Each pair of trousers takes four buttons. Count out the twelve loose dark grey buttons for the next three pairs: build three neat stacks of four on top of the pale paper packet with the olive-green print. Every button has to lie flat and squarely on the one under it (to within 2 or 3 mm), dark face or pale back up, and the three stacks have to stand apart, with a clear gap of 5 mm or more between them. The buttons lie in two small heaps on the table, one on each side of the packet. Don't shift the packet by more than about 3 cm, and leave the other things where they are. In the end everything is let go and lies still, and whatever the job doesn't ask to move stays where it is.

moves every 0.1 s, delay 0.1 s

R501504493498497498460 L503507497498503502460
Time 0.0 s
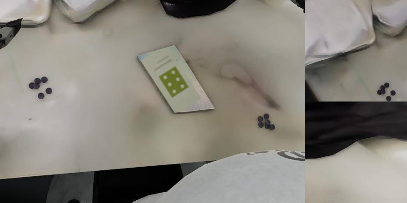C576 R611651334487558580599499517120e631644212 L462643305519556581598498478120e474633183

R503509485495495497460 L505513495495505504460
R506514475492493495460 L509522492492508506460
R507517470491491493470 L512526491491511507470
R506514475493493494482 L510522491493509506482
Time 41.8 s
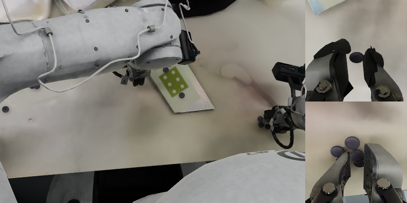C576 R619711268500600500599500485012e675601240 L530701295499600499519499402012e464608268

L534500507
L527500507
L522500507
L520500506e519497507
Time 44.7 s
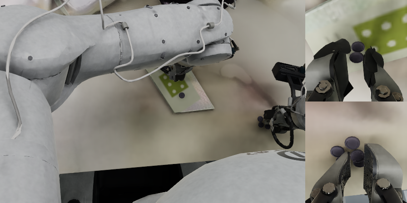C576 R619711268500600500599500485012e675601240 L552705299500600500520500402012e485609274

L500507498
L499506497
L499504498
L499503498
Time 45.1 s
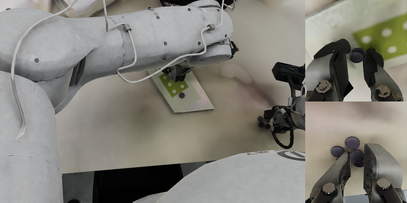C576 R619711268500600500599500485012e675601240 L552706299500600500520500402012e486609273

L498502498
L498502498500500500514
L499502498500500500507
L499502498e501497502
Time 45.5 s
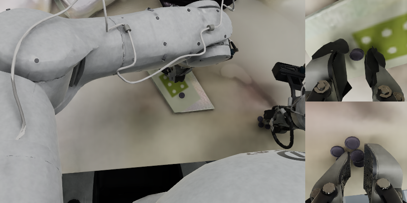C576 R619711268500600500599500485012e675601240 L552707299500600500520500402021e486609273

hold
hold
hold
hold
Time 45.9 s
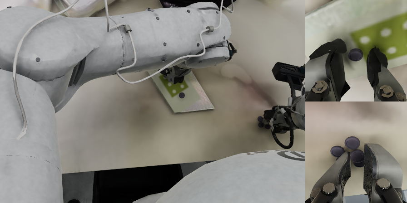C576 R619711268500600500599500485012e675601240 L552707299500600500520500402019e486609274

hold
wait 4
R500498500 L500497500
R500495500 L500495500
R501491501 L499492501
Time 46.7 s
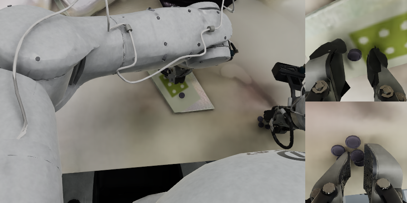C576 R618710268500600499599500485012e675600240 L552706298500600500520500402019e485608274

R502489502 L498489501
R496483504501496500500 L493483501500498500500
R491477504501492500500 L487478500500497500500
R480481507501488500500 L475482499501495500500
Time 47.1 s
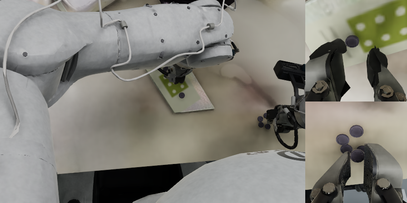C576 R616704268500600500600500491012e675599241 L549701297499600499522499402019e481606274

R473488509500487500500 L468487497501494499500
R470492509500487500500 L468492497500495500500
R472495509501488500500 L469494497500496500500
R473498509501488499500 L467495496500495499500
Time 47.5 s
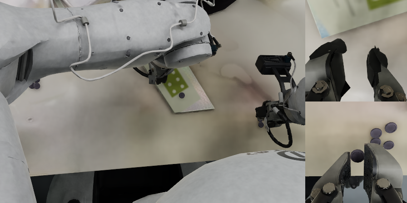C576 R605700271499600500600501509012e671599250 L537698295499600499528500404019e468603273

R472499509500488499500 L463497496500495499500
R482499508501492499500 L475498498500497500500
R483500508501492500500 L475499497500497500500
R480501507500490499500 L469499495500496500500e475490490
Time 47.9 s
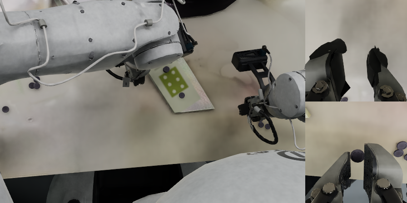C576 R597700273500600499598500522012e663599261 L526697294500600499533499406019e457601269

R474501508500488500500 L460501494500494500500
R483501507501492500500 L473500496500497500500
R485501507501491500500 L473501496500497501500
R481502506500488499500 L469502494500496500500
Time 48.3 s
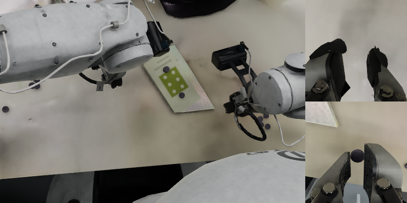C576 R588700276500600500593500536012e656599268 L514697292500600500538500408019e448597264

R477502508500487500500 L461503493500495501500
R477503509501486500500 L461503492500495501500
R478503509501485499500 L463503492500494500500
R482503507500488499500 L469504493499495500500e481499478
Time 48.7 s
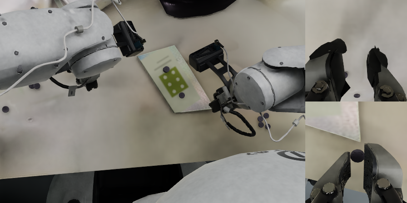C576 R579701278500600499584500554012e647599275 L499698290500600501546501411019e440595258

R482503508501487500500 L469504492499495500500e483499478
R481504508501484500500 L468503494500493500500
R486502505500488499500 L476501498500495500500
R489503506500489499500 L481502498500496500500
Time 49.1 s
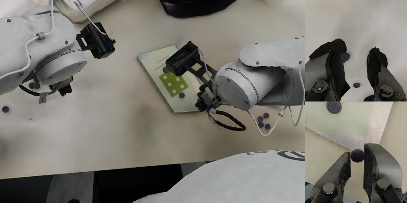C576 R571702280500600499573500569012e638598280 L487699287499600499552500414019e433593250

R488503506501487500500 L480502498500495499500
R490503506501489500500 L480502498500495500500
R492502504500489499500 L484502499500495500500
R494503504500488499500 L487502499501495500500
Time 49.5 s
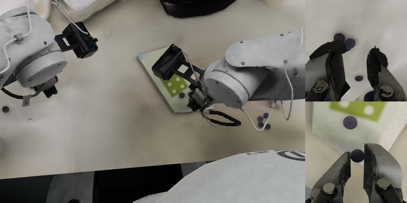C576 R567703281500600499560501580012e633597282 L481700286500600499556499417019e430591247

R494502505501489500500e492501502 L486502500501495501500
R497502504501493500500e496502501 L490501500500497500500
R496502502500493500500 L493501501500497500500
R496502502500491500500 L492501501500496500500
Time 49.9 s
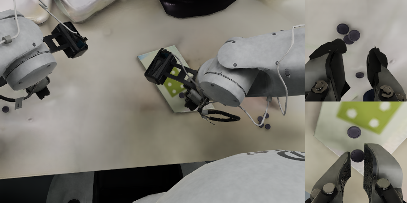C576 R564704282500600499549501587012e629597283 L477701285500600499561500420019e429591245

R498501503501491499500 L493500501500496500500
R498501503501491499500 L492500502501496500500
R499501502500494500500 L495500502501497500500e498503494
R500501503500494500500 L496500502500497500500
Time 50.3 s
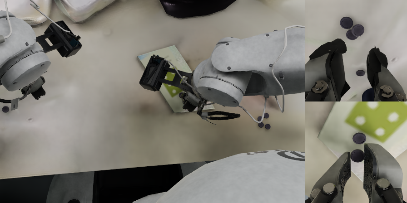C576 R563704282500600500538500592012e627596284 L475701285500600499564500423019e428590243

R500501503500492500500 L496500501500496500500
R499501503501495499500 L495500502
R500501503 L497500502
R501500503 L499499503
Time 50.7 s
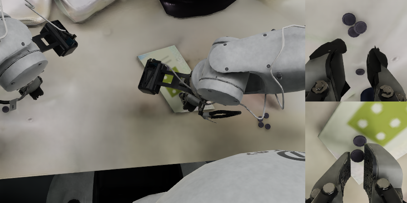C576 R562704283500600500532500595012e626595285 L474702285500600499566499425019e428591242

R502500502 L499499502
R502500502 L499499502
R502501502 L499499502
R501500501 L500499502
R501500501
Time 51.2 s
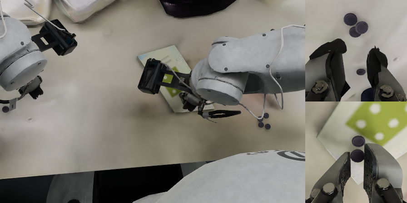C576 R563704283500600500532500595012e625595285 L474702285500600499567500425019e428591242

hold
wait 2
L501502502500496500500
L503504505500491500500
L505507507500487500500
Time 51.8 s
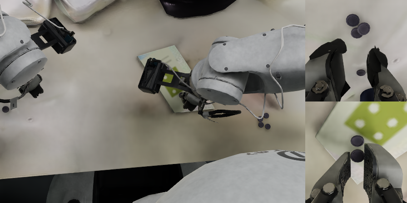C576 R563704283501600500532500595012e625595285 L474702286500600499571500430019e428592243

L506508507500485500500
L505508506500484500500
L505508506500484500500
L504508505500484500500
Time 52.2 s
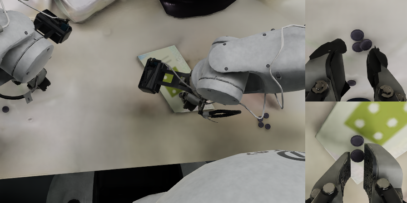C576 R563704283501600500532500595012e626595285 L475705289500600499586500448019e430595244

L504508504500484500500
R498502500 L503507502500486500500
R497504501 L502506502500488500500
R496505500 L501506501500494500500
